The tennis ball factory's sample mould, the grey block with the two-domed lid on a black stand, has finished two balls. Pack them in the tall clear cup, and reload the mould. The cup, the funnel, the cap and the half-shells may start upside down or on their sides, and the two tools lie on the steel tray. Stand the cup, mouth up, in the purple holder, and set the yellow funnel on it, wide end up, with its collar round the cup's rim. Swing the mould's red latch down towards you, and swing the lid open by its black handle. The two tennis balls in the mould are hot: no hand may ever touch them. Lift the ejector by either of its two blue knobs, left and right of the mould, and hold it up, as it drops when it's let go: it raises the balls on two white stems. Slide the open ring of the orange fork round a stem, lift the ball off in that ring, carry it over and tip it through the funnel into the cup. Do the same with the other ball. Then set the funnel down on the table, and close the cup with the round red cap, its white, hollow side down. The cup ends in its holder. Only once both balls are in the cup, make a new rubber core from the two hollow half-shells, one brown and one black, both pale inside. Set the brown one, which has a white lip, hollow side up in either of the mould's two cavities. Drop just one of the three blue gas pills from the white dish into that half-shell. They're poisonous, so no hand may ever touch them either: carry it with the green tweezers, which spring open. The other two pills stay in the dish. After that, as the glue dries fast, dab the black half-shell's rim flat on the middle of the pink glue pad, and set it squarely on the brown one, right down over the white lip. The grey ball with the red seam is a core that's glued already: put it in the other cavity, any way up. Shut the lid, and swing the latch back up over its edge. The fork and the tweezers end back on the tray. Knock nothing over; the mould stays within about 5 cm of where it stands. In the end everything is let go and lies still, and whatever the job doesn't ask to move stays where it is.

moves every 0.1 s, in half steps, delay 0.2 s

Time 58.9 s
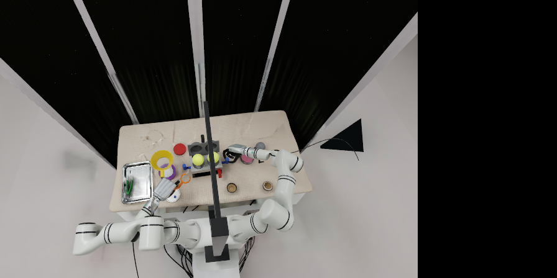C560 R522813396435554447437499577021e584725351 L452797352549584522554451569017e382725283

L509504514
L502500506
hold
hold
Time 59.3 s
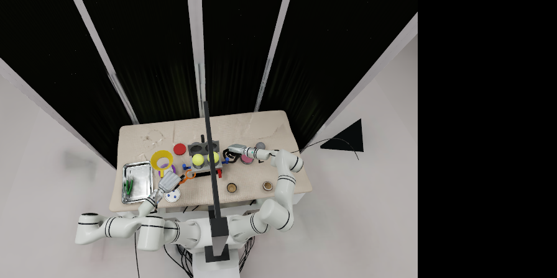C560 R522813396435554447437499577021e584725351 L456796356550585518556453568017e382724289

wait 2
L505502516
L512506534500502500490
L517506540
L516504539499504498490
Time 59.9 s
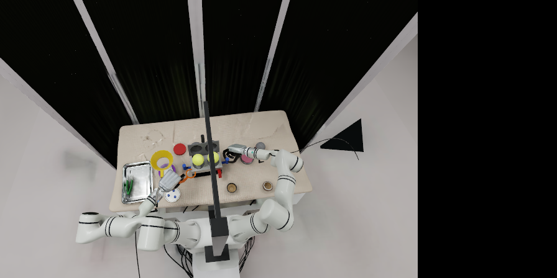C560 R522813396435554447437499577021e584725351 L457797359550585518556453568017e382725292

L516502533
L518502529
L520502522
L519502523
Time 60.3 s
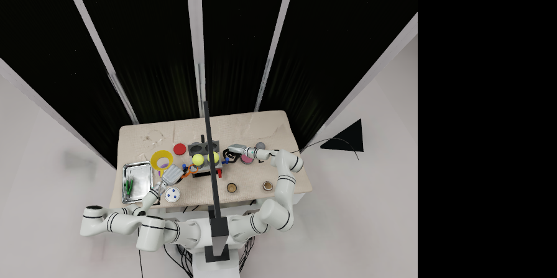C560 R522813396435554447437499577021e584725351 L460798366551585516557453567017e384727297

L518502522
L519502520
L519500520
L520500522
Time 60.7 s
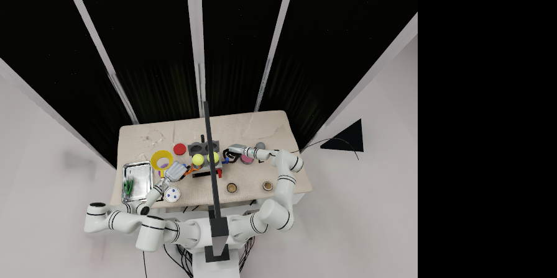C560 R522813396435554447437499577021e584725351 L464798371551585516557453567017e385730301

L511486514
L504472505
L498464501
L497466500
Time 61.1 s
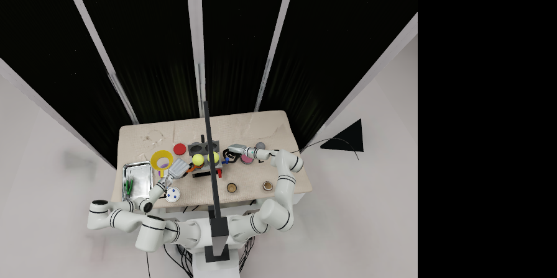C560 R522813396435554447437499577021e584725351 L467795374551584516557453567017e385729303

L494466499
L493464501
L472458494504498499490
L452454488506498495490
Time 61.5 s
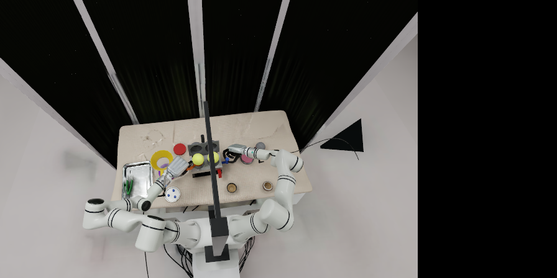C560 R522813396435554447437499577021e584725351 L466789373551585516557453567017e384723302

L432452483507496497490
L426452475507494499490
L427460474506492501490
L433466477504492502490
